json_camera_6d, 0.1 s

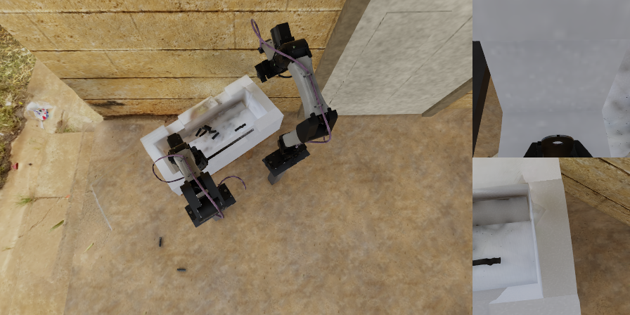R 131 -347 1003, -22 -8 97, 87 -48 15, 87. L -142 14 1128, 35 6 94, -58 -77 26, 11. Camera 1585, 0 -32 -95
{"right": {"position": [0.131, -0.347, 1.003], "rotation": [-0.452, -0.875, -0.172, 0.866, -0.477, 0.154], "gripper": 0.087}, "left": {"position": [-0.142, 0.014, 1.128], "rotation": [-0.738, 0.632, 0.235, -0.579, -0.773, 0.261], "gripper": 0.011}}

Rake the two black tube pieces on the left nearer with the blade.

{"right": {"position": [0.131, -0.347, 1.003], "rotation": [-0.451, -0.876, -0.172, 0.866, -0.476, 0.153], "gripper": 0.088}, "left": {"position": [-0.142, 0.013, 1.128], "rotation": [-0.741, 0.629, 0.233, -0.578, -0.775, 0.254], "gripper": 0.032}}
